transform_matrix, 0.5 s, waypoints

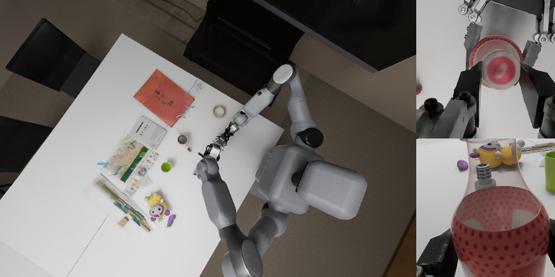R 403 60 130, 26 94 -22, 96 -26 0, 62. L 400 48 216, 1 -30 -95, -100 -1 -1, 29. Camera 432 58 1218, 3 -7 -100, -90 -43 0
right matrix: 0.054 0.965 0.258 0.403 0.210 -0.263 0.941 0.060 0.976 0.003 -0.217 0.130; gripper: 0.062
left matrix: 0.009 -1.000 0.013 0.400 -0.954 -0.012 -0.299 0.048 0.299 -0.009 -0.954 0.216; gripper: 0.029

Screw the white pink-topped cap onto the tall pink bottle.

right matrix: 0.058 0.963 0.262 0.403 0.212 -0.269 0.940 0.060 0.976 0.001 -0.220 0.130; gripper: 0.053
left matrix: -0.583 -0.793 -0.177 0.402 -0.757 0.609 -0.237 0.049 0.296 -0.004 -0.955 0.214; gripper: 0.018
